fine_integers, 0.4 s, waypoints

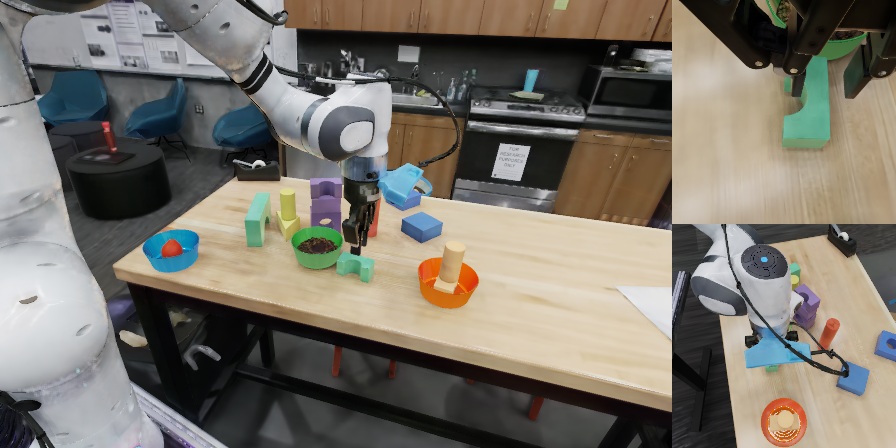R 485 -180 72, 0 0 -100, 100 5 0, 35. Camera -124 -427 505, 77 39 -50, 45 -89 2
48487,-17999,7162,21636,22748,-10,3509

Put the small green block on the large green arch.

48419,-17936,3892,21641,22752,-15,4988
